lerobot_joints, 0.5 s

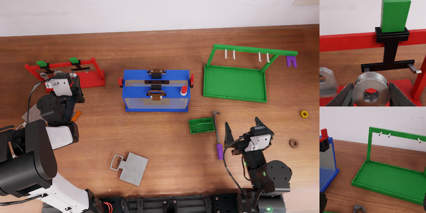R joints -3 1 0 -5 -9 -7, 243 -237 167, 99 9 -12, 11 -99 10, 91. L joints 17 111 35 63 19 5, 455 343 110, 98 -2 -20, -2 -100 0, 33. Camera 72 27 797, 35 -1 -94, -4 -100 0
{"right_j1.pos": -3.4, "right_j2.pos": 1.2, "right_j3.pos": 0.1, "right_j4.pos": -5.5, "right_j5.pos": -8.7, "right_j6.pos": -6.9, "right_grip.pos": 100, "left_j1.pos": 17.1, "left_j2.pos": 110.7, "left_j3.pos": 35.5, "left_j4.pos": 63.0, "left_j5.pos": 19.1, "left_j6.pos": 4.6, "left_grip.pos": 37}

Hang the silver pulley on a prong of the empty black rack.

{"right_j1.pos": -3.4, "right_j2.pos": 1.2, "right_j3.pos": 0.1, "right_j4.pos": -5.5, "right_j5.pos": -8.7, "right_j6.pos": -6.9, "right_grip.pos": 100, "left_j1.pos": 15.0, "left_j2.pos": 110.2, "left_j3.pos": 34.2, "left_j4.pos": 64.4, "left_j5.pos": 13.5, "left_j6.pos": 2.9, "left_grip.pos": 0}
